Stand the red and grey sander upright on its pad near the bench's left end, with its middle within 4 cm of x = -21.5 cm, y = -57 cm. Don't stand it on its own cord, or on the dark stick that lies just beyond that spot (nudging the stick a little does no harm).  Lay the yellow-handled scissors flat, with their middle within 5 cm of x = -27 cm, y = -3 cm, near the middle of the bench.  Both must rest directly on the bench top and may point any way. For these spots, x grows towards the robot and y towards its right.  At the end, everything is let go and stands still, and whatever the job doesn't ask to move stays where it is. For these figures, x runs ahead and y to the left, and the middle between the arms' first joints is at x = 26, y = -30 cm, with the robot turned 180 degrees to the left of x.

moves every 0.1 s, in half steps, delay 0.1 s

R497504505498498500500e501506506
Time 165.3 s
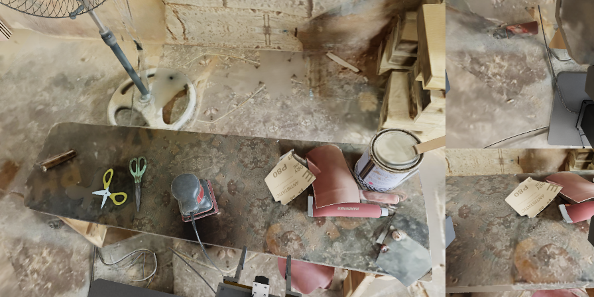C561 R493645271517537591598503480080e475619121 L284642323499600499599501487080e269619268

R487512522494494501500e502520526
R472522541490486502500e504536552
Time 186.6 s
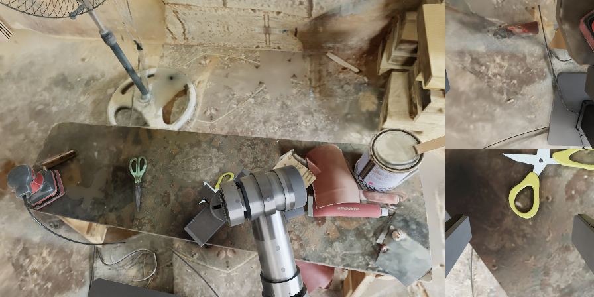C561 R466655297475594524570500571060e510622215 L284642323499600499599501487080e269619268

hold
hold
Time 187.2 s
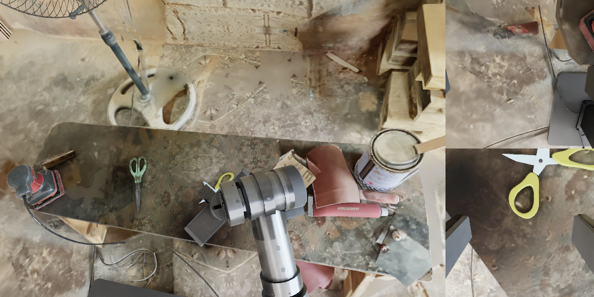C561 R466654297475594524570500571060e510622215 L284642323499600499599501487080e269619268

hold
hold
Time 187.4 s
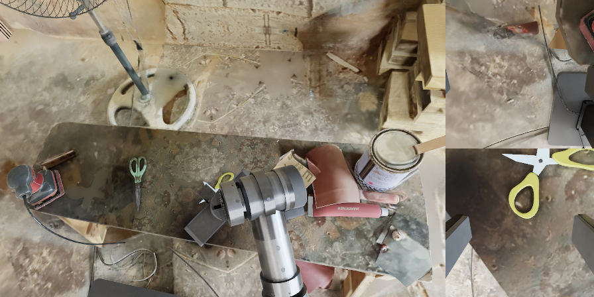C561 R466654297475594524570500571060e510622215 L284642323499600499599501487080e269619268

hold
hold
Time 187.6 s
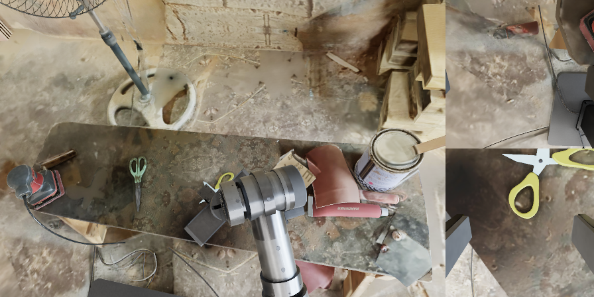C561 R466654297475594524570500571060e510622215 L284642323499600499599501487080e269619268

done
